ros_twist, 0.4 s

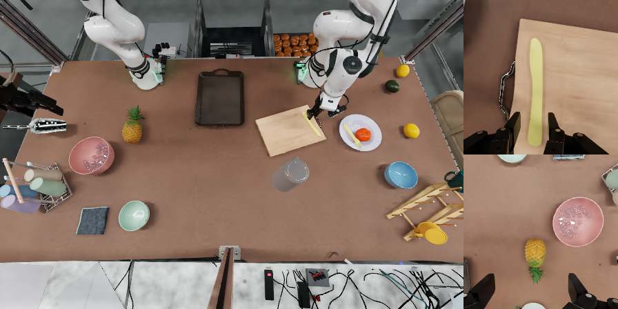R 520 -556 455, -11 0 -99, 4 -100 0, 89. L 305 454 72, 0 0 -100, 44 -90 0, 37. Camera 824 28 930, -33 -2 -94, 0 100 -2

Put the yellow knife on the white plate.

right_twist: {linear: {x: 0.000, y: 0.000, z: 0.000}, angular: {x: 0.00, y: 0.00, z: 0.00}}
right_gripper: {position: 0.090}
left_twist: {linear: {x: 0.002, y: -0.001, z: -0.060}, angular: {x: 0.00, y: 0.00, z: 0.00}}
left_gripper: {position: 0.037}
